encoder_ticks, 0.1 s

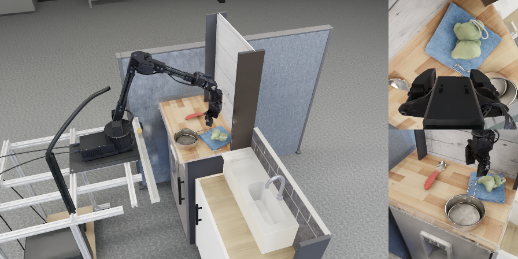R joints -6 23 6 4 60 32, 360 -36 75, -1 1 -100, -66 -75 0, 56. Camera -13 -979 878, 23 73 -65, 95 -31 -1
1979,2311,2113,2091,2736,2415,56

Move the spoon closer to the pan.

2036,2287,2140,2094,2727,2392,56
